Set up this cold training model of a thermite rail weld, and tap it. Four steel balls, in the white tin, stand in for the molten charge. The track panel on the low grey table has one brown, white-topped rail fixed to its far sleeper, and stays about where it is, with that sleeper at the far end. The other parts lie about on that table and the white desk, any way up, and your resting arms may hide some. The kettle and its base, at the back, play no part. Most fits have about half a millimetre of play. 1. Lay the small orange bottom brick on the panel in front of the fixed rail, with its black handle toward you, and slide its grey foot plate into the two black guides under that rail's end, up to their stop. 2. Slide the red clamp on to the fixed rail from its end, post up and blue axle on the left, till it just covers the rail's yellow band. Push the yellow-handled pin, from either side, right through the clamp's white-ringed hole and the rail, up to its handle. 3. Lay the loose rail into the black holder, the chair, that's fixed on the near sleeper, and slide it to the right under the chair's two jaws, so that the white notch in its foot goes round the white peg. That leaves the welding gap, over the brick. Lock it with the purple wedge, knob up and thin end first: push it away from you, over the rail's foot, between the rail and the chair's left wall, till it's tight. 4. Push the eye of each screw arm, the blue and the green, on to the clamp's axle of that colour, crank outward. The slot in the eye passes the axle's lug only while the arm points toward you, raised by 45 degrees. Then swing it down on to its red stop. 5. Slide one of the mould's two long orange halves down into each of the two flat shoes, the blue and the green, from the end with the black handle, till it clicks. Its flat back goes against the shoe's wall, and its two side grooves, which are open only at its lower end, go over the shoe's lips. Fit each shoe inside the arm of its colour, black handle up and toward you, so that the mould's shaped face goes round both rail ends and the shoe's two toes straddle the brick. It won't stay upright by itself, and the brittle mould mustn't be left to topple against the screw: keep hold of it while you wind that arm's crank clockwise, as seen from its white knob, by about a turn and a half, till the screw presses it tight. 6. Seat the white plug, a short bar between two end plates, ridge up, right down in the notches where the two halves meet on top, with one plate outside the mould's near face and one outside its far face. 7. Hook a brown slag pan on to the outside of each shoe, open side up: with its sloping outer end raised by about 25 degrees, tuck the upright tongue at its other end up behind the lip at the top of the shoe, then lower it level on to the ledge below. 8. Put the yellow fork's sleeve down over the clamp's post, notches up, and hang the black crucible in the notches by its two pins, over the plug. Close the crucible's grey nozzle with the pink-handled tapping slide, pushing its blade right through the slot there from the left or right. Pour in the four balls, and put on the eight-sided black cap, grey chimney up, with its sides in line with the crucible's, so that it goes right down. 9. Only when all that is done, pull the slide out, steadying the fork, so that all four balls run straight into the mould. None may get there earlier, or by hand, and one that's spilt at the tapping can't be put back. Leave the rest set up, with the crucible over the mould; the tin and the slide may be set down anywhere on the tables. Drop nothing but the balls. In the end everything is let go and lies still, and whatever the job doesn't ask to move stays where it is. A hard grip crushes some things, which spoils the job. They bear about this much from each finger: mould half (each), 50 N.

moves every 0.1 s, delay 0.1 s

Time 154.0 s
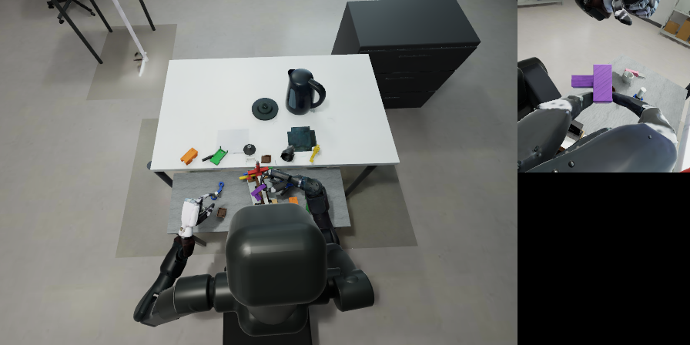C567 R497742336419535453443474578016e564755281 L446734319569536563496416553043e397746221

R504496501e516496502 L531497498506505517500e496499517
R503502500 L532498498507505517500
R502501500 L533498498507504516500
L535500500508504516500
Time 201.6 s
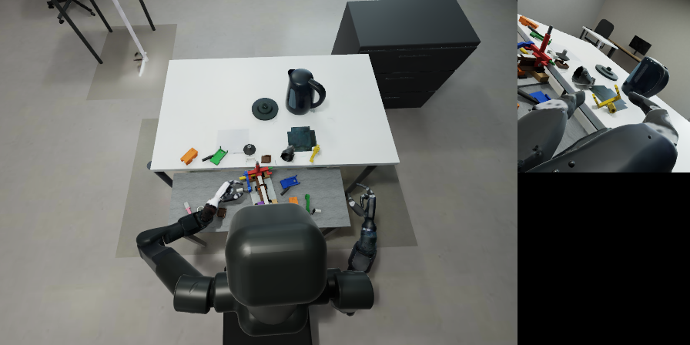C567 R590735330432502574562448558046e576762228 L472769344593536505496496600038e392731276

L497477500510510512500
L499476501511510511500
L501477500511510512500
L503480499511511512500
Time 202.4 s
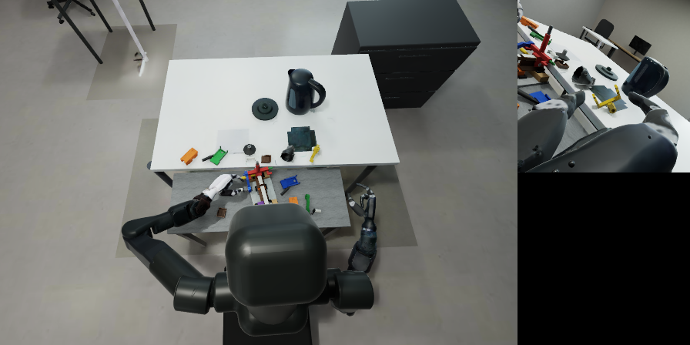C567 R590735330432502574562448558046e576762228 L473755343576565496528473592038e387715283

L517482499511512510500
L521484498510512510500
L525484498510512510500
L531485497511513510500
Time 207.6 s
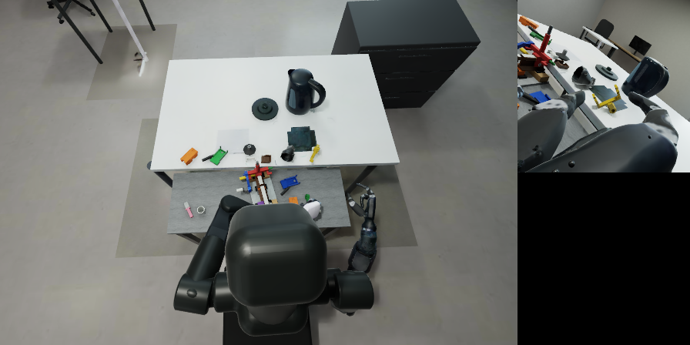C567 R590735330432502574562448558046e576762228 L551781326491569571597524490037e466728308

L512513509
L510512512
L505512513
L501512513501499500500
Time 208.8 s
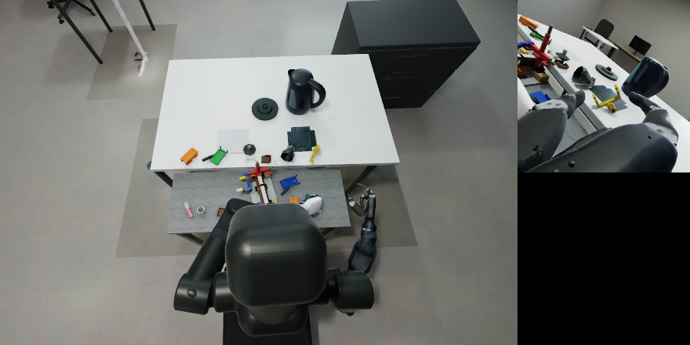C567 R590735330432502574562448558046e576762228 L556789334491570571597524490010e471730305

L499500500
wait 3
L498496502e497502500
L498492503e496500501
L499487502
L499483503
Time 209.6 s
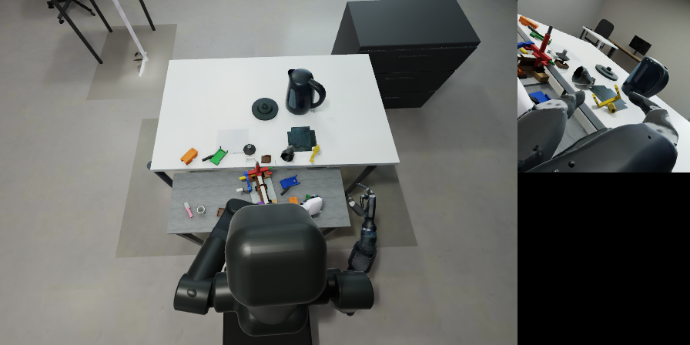C567 R590735330432502574562448558046e576762228 L556788333491570571596524488010e471730306

L500478503
L501475503
L501482503
L501490503
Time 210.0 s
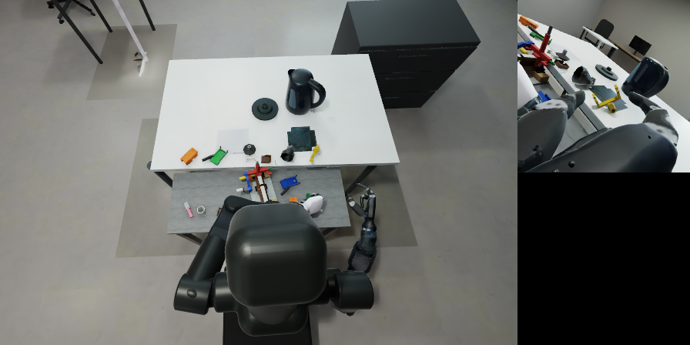C567 R590735330432502574562448558046e576762228 L555781333491570571596524488010e470727308

L500496502
L500497502
L500497502
L500497502
hold
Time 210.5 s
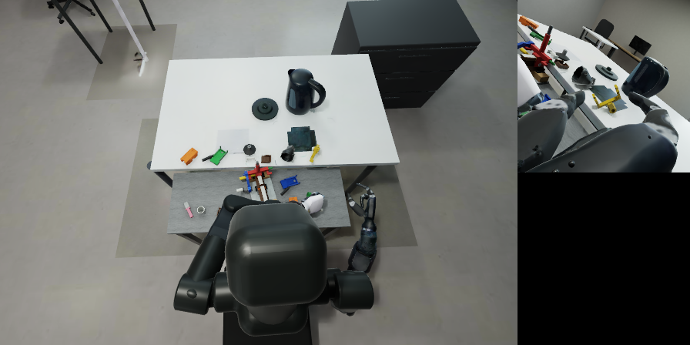C567 R590735330432502574562448558046e576762228 L556780334491569571596524489010e469727308

hold
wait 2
L491492509496496500497
L482484518491493500497
L477479530491492498497
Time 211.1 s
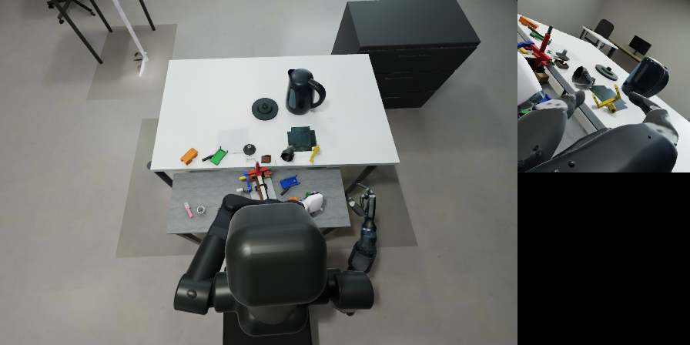C567 R590735330432502574562448558046e576762228 L554779335489573567597523490010e468725309

L476479534492492497497
L478483530492493497496
L479486529493492496496
L477489531493490495496
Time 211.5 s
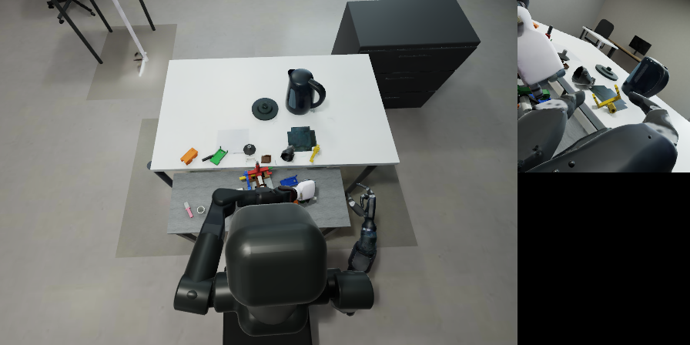C567 R590735330432502574562448558046e576762228 L545772345486582556598519497010e460721313

L476492530494490495496
L474493530494490495496
L474493529493491495496e480490506
L473494529494491495496e481490506
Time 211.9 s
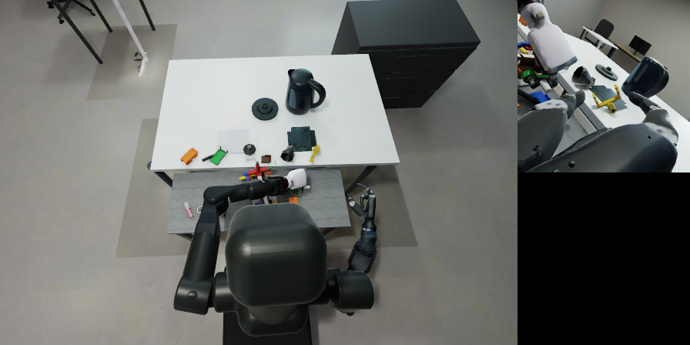C567 R590735330432502574562448558046e576762228 L536769354486588546599512508010e453719315

L472495531496491495496
L475497527496492494496
L479498523496493494496
L485500516497495496496
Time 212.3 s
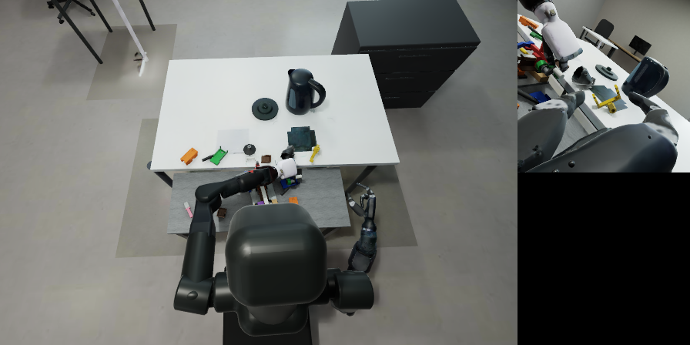C567 R590735330432502574562448558046e576762228 L526766364488591539598505518010e446716316

L488502511498496497496
L490502508498497497496e492495502
L489502508499497497496e492494502
L488502510500497499496
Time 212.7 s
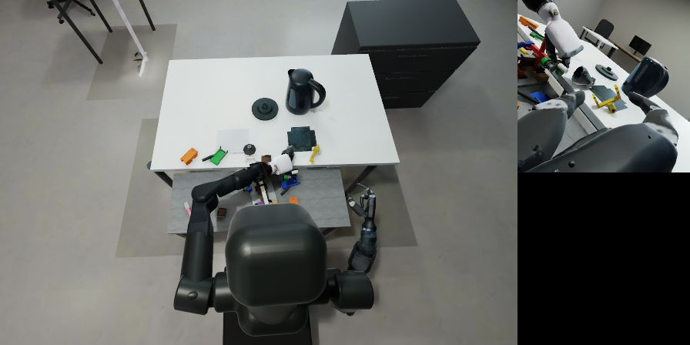C567 R590735330432502574562448558046e576762228 L522766368492593535598501522010e443716316

L492500508
L494500504
L494499501
L492500499
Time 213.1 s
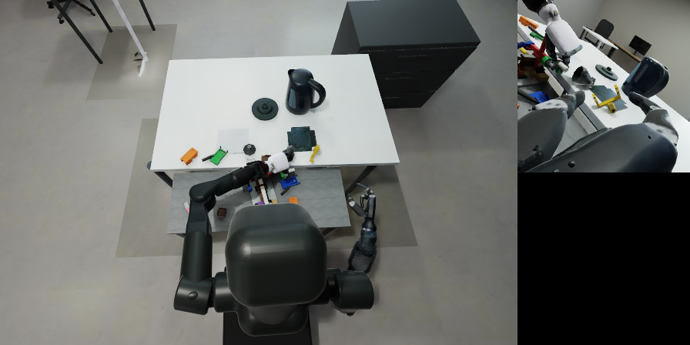C567 R590735330432502574562448558046e576762228 L519766370491593535597500524010e441715316

L492501498
L495502499
L498502499e497496501
L499502499e499496501
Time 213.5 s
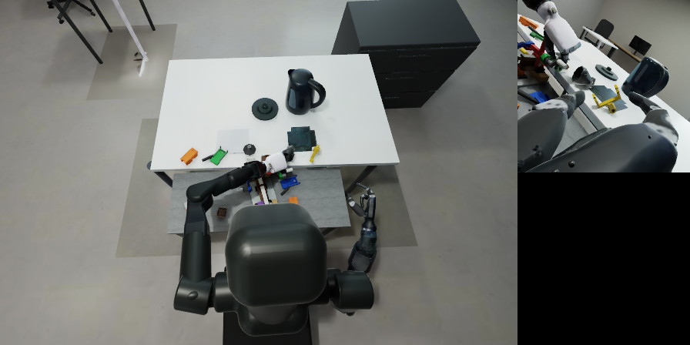C567 R590735330432502574562448558046e576762228 L517766370491593534597500524010e439714316

hold
hold
L500499502
hold
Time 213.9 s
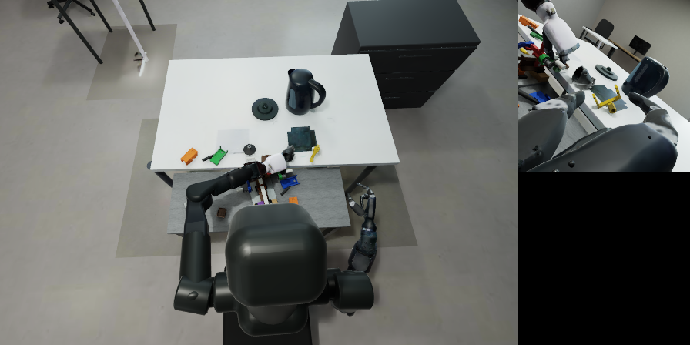C567 R590735330432502574562448558046e576762228 L516767369491594534597501524010e439714316

hold
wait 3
L499499499501500499496
L499498498
L497499497501500498496
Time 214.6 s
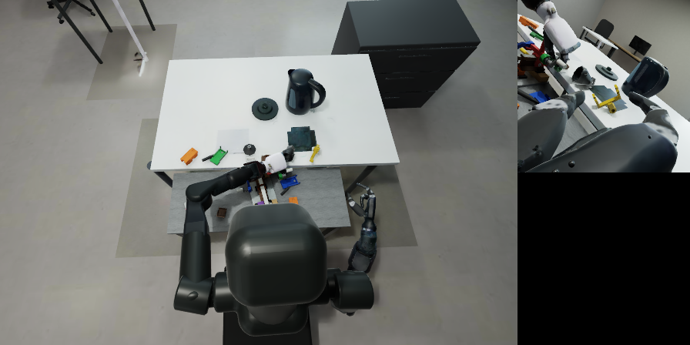C567 R590735330432502574562448558046e576762228 L516766370492593535597499525010e438713316

L497500496502500498496
L497502497
L499503497
L500502498
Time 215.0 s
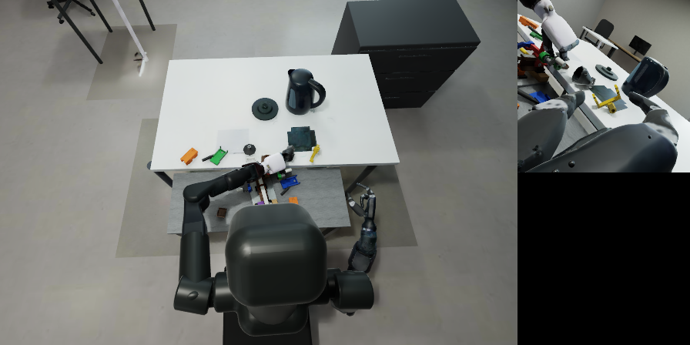C567 R590735330432502574562448558046e576762228 L515765369494593537597497525010e436714316

L500501498
L500502498
hold
hold
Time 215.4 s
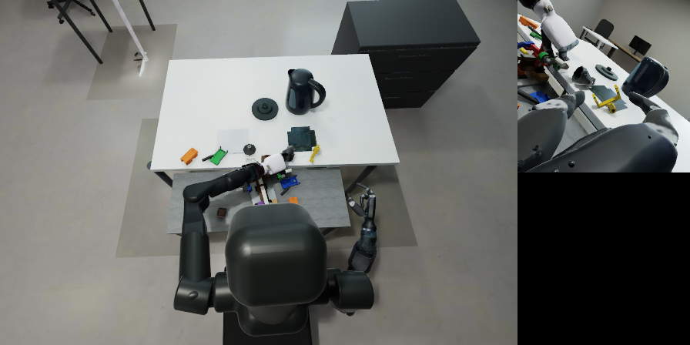C567 R590735330432502574562448558046e576762228 L515765369494593537597497524010e436714316

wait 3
L499500500
L498501500
L497501500
L496500499
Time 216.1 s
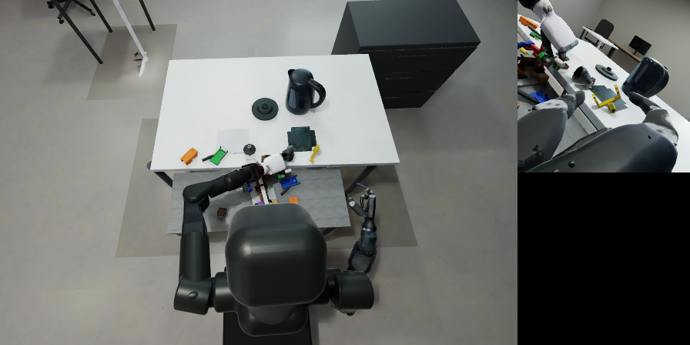C567 R590735330432502574562448558047e576762228 L515766369494593537597497525010e436714315

L496500499
L496500499
L496500499
L495500499
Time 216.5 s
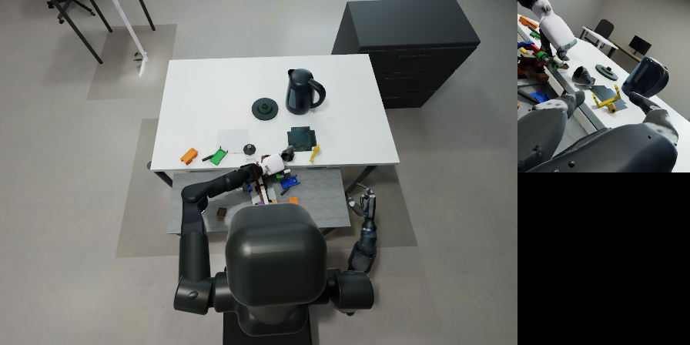C567 R590735330432502574562448558047e576762228 L514766368494593537597497524010e434714315

L495500500
L495500500
L497499500
hold
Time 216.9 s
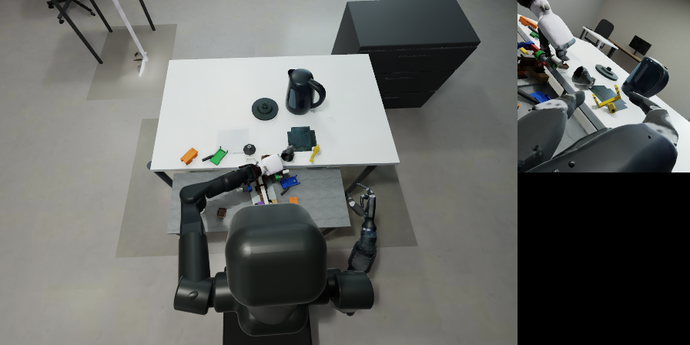C567 R590735330432502574562448558047e576762228 L512766368494593537597497524010e433714315

hold
hold
L496501500
L494502499500499501496
L492502499
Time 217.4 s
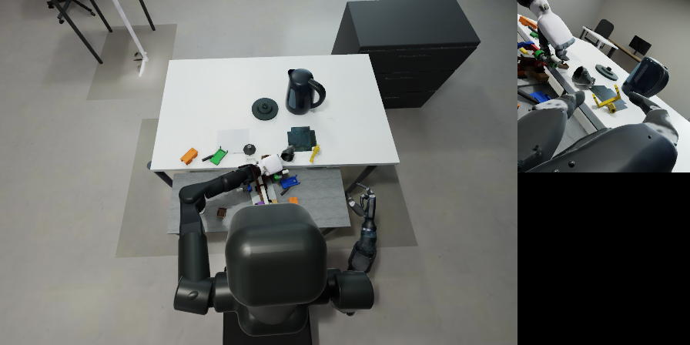C567 R590735330432502574562448558047e576762228 L511766368494593537597497524010e432714315

L493501499500499502496
L492501499
L494500499
L495499499501500500496
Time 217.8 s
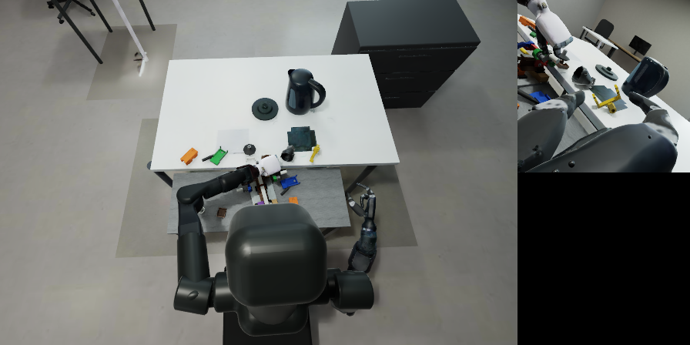C567 R590735330432502574562448558047e576762228 L509766367492593537597498525010e430714314

L497499500
hold
L498500500
L498500500
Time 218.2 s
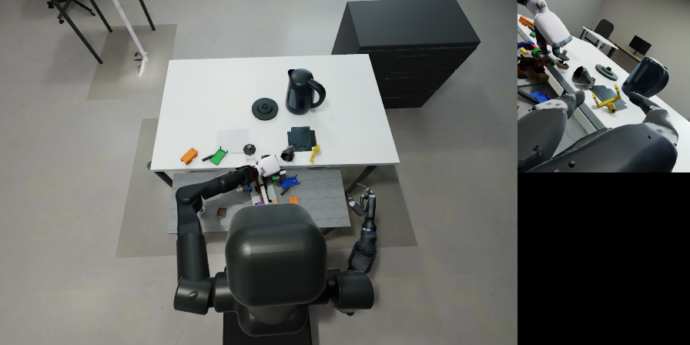C567 R590735330432502574562448558047e576762228 L509766367492592538597498525010e429714314

L498500500
hold
L499501500503500501496
L499503499507500502496
L499503498509500502496
L498503497509500502496
L498503497508500502496
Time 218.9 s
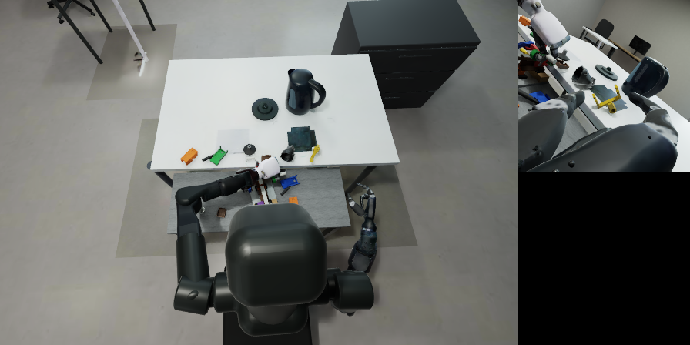C567 R590735330432502574562448558047e576762228 L509767366491588547597497524010e428716313

L498503498508500502496
L501503497508500502496
L503503496508500502496
L503504496508500502496
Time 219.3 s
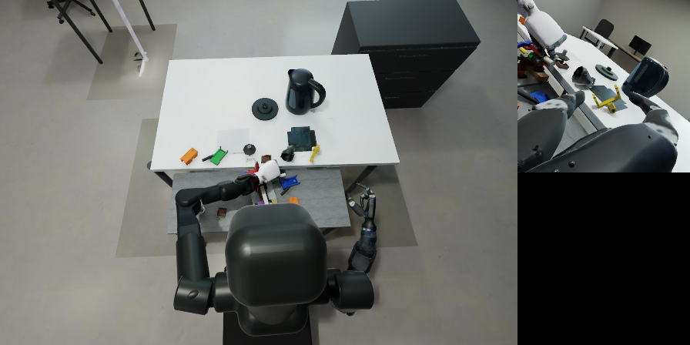C567 R590735330432502574562448558047e576762228 L508767366488581557597498524010e428718312

L503503496508500502496e501519491
L503503496508500501496e501522489
L503502497507499500496
L503503496507500501496
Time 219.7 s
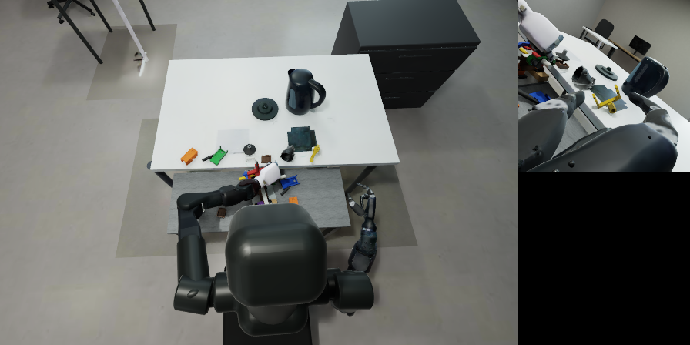C567 R590735330432502574562448558047e576762228 L508768366485572567597498524010e428723309

L503503496508500501496
L504503496509500501496e502522487
L504503496508500501496e503525485
L503503497507499500496
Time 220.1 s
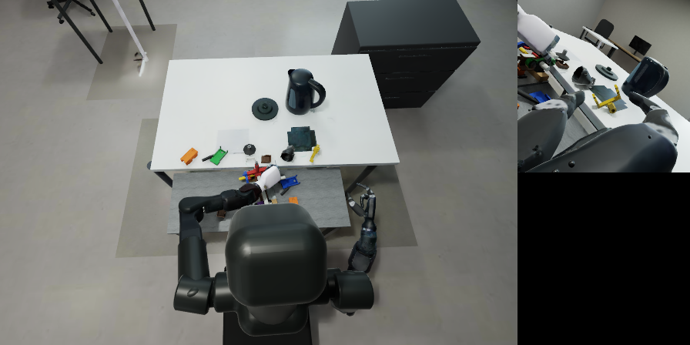C567 R590735330432502574562448558047e576762228 L508769365482562576597499523010e428728306

L503503498507499500496
L503503498508500501496
L503503498509500501496e505521485
L504503498509500501496e506524482
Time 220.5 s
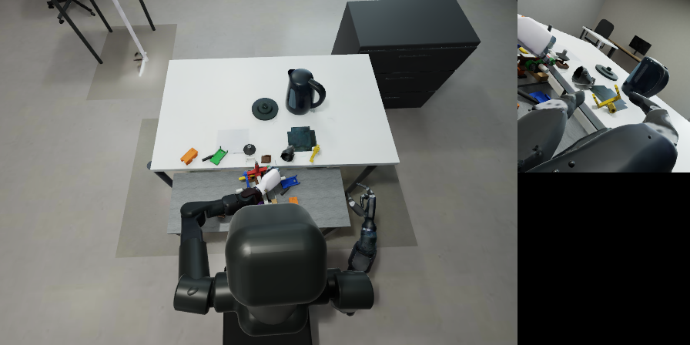C567 R590735330432502574562448558047e576762228 L508770365481552583597499523010e429733303

L503503498507499500496
L502504497507499500496
L503503498508499500496
L503502498505500500496e505514488
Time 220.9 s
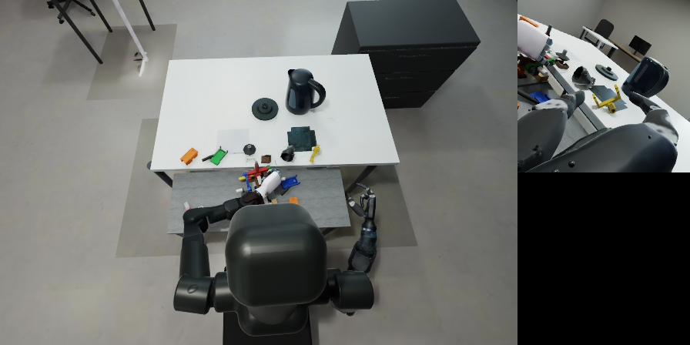C567 R590735330432502574562448558047e576762228 L508771365479542588597499524010e431739298

L504501498e504511491
L503501498
L503501498
L503501498
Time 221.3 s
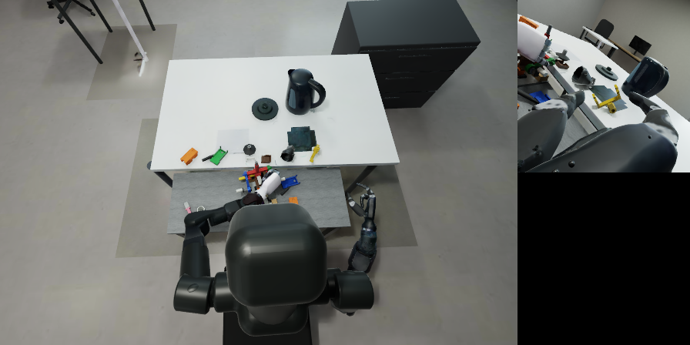C567 R590735330432502574562448558047e576762228 L508771365478539590597498524010e431742296

L503501498
L503501498
L503501498
L503501498
L503501498
L503501498
L503501498
L503501498
L502501500
L501500501
L501500500500500500521
L502500500500500500521e504509492
L502500500500500500512e504510490
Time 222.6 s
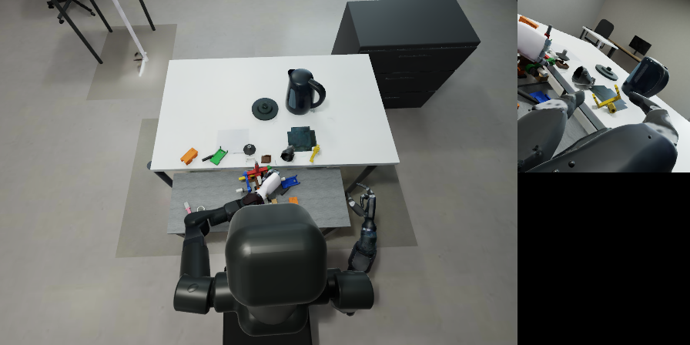C567 R590735330432502574562448558047e576762228 L508771366478538590597498524014e431743295

L502503499
L505502494
L505498492
L505496487
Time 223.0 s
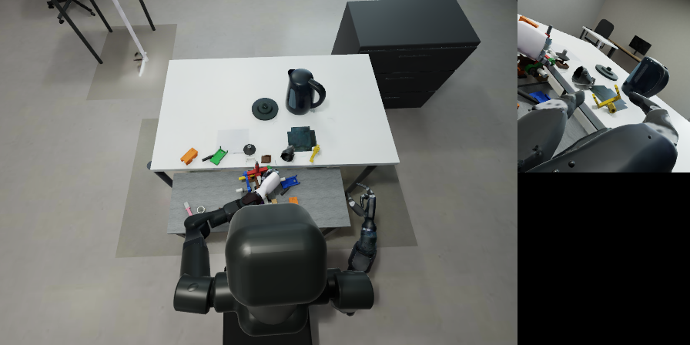C567 R590735330432502574562448558047e576762228 L507770365478538590597498525019e431744293

L505495484e500510489
L499493483e494509488
L492493486
L492493491
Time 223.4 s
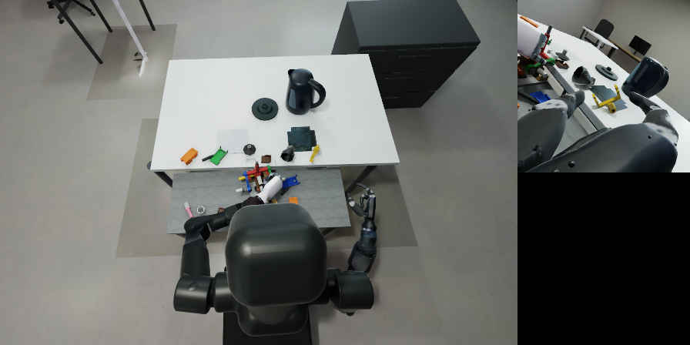C567 R590735330432502574562448558047e576762228 L510768359480539590597497523019e430746291

L487496497
L487496499
L488497500
L489497501
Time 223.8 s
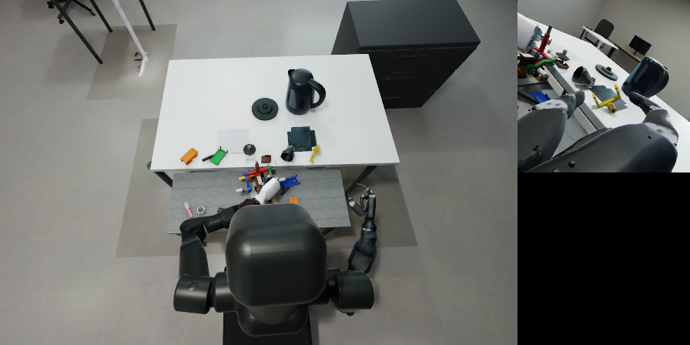C567 R590735330432502574562448558047e576762228 L507766357480539590597497523019e427746290

L490497501
L490498501
L490498501
L492499501
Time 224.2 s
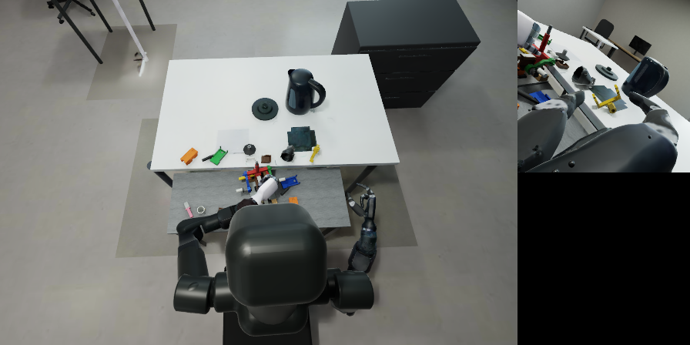C567 R590735330432502574562448558047e576762228 L503765356480538590597497523019e424745289

L495499501
L498500501
L498500501
L498500501
L498500501
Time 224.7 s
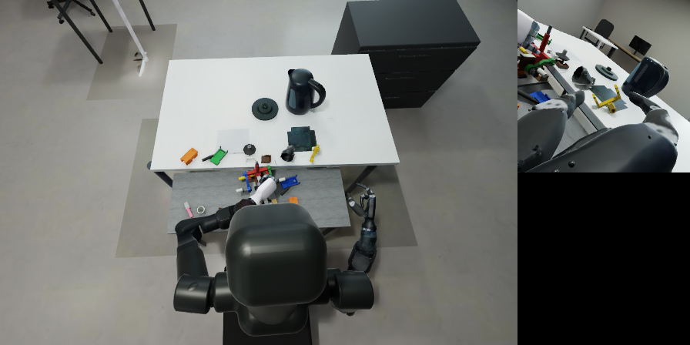C567 R590735330432502574562448558047e576762228 L502765356480539590597497523019e423745289

hold
hold
hold
hold
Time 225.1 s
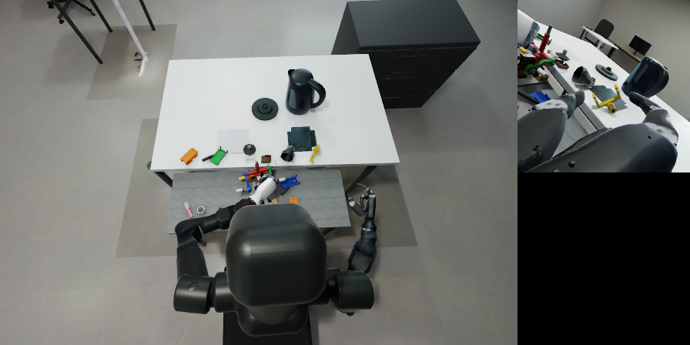C567 R590735330432502574562448558047e576762228 L502765356479539590597498524019e422746288

hold
R493503504497500494500 L492499497497499494500
R487507509495501487500 L484498494494497487500
R483506510495501483500 L476498493492496484500
R482504510496501483500 L473498493492495484500
R482503508498501483500 L471495493493495484500
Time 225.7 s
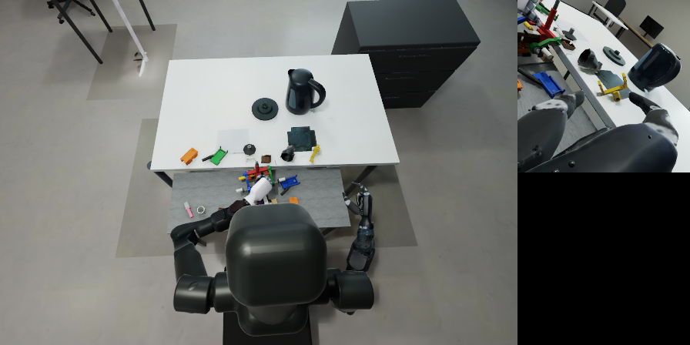C567 R586739333436519574553441561047e576762229 L496764354483549586595484527019e418747283

R482502507499500483500 L471493493494495483500e483512467
R482503506499500483515 L470492494494495483500e486514464
R482503505500499482515 L469494493493494482500
R481504505501498482510e509498498 L468493493494495483528
